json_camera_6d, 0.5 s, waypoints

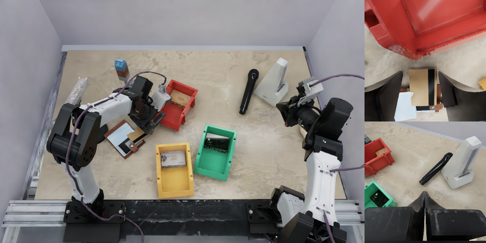R 318 -54 865, -41 -63 66, 90 -36 22, 0. L -143 16 1055, 25 24 94, 69 64 -35, 63. Camera 958, 0 -48 -88
{"right": {"position": [0.318, -0.054, 0.865], "rotation": [-0.101, -0.685, -0.722, 0.905, -0.365, 0.219], "gripper": 0.000}, "left": {"position": [-0.143, 0.016, 1.055], "rotation": [0.682, -0.731, 0.006, 0.687, 0.637, -0.349], "gripper": 0.063}}

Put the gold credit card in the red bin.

{"right": {"position": [0.318, -0.054, 0.865], "rotation": [-0.101, -0.686, -0.720, 0.905, -0.365, 0.221], "gripper": 0.000}, "left": {"position": [-0.142, 0.022, 1.061], "rotation": [0.680, -0.732, 0.029, 0.693, 0.629, -0.352], "gripper": 0.064}}
